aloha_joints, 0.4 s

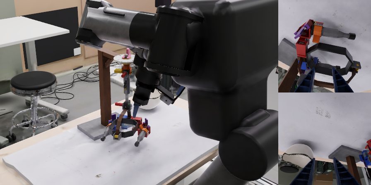R joints 8 -46 1 -134 -40 73 97, 336 -251 159, 49 19 -85, -37 93 -1, 33. L joints -95 29 -96 -110 -117 -73 -58, 335 8 152, 30 3 -95, -58 80 -16, 29. Camera -554 884 768, 65 -65 -40, -71 -70 0
[-1.666, 0.499, -1.669, -1.912, -2.044, -1.274, -1.008, 0.29, 0.147, -0.805, 0.019, -2.345, -0.691, 1.274, 1.688, 0.33]

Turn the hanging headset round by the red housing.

[-1.724, 0.384, -1.705, -1.810, -1.999, -1.275, -0.940, 0.28, 0.147, -0.805, 0.019, -2.345, -0.691, 1.274, 1.688, 0.32]
